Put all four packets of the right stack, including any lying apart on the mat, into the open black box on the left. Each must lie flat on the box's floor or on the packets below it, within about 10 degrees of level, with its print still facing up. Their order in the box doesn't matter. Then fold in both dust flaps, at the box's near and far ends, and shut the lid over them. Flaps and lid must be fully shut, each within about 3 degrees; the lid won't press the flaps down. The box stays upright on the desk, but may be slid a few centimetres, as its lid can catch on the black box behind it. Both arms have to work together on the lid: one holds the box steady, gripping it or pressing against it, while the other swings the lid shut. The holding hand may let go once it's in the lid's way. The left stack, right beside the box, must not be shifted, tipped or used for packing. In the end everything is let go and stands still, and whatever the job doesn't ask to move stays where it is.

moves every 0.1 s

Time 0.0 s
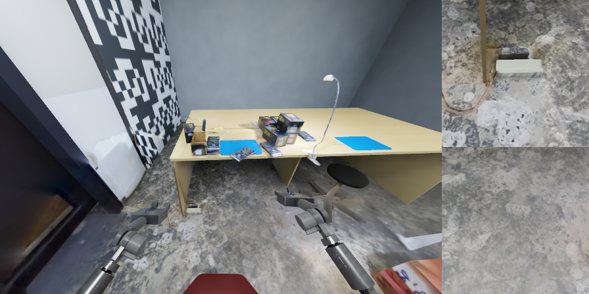C534 R598663370502565576600502495074e602628249 L413679358503565576600498498074e405631236 E500534

R503498498501502505500 L502496502 B500500502
R508493496502504511500 L505492503500502500500
R515490491502508521500e525498487 L507486506501504500500
R519487488503511529500e531498481 L509480508501504501500
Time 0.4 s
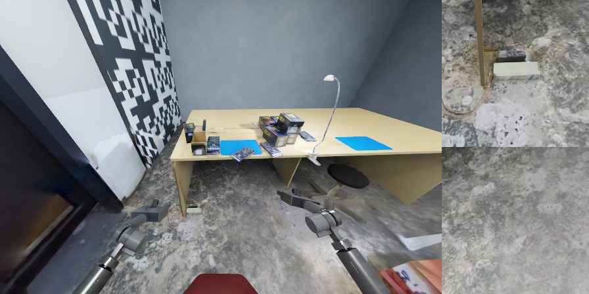C534 R600661367493563577595527487074e607628245 L415675360505565576600498495074e403630239 E500534

R525483484502514537500 L512473512501505501500
R527480481500516544500 L515468515501507501500
R528479481496516546500 L517464516501508501500
R527479481493516547500 L517462517501508501500
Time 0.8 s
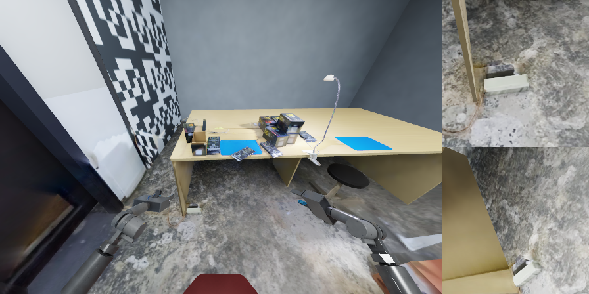C534 R611653358472553580551579465074e616627237 L421661367511564576599500485074e399629248 E500534

R526479482489516545500 L517461517502508501500
R524479483486515545500 L518461517502508501500
R522478485483516543500 L518461516501508501500
R522479486481516540500 L518460515501508501500
